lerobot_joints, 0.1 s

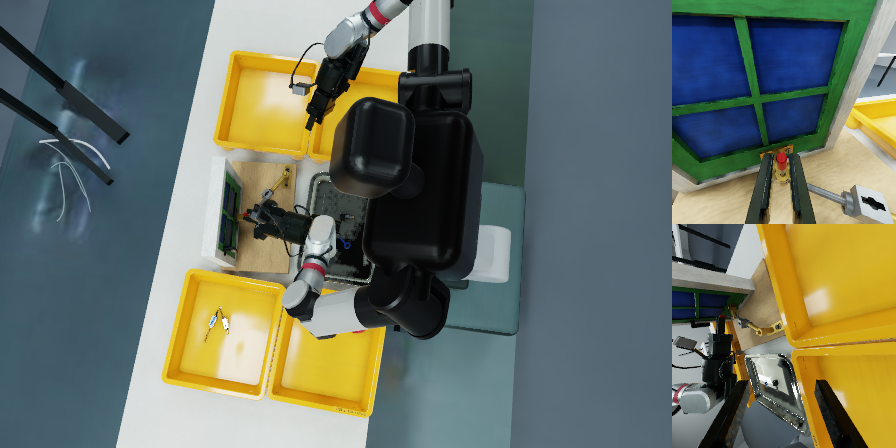R joints -14 -93 37 -107 25 -27 70, 276 -282 155, 28 65 -71, -28 -65 -71, 63. L joints -69 28 -99 -84 -37 79 -31, 430 16 119, 96 -17 -24, -18 -98 0, 11. Camera 127 276 1457, 3 -20 -98, -99 -14 0
{"right_j1.pos": -14.0, "right_j2.pos": -92.6, "right_j3.pos": 36.8, "right_j4.pos": -106.7, "right_j5.pos": 25.4, "right_j6.pos": -26.5, "right_j7.pos": 69.6, "right_grip.pos": 99, "left_j1.pos": -69.1, "left_j2.pos": 27.6, "left_j3.pos": -98.9, "left_j4.pos": -83.8, "left_j5.pos": -37.0, "left_j6.pos": 78.8, "left_j7.pos": -31.4, "left_grip.pos": 18}

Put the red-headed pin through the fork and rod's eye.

{"right_j1.pos": -14.0, "right_j2.pos": -92.6, "right_j3.pos": 36.8, "right_j4.pos": -106.7, "right_j5.pos": 25.4, "right_j6.pos": -26.5, "right_j7.pos": 69.6, "right_grip.pos": 99, "left_j1.pos": -68.9, "left_j2.pos": 27.3, "left_j3.pos": -99.0, "left_j4.pos": -83.4, "left_j5.pos": -37.2, "left_j6.pos": 78.8, "left_j7.pos": -31.6, "left_grip.pos": 0}
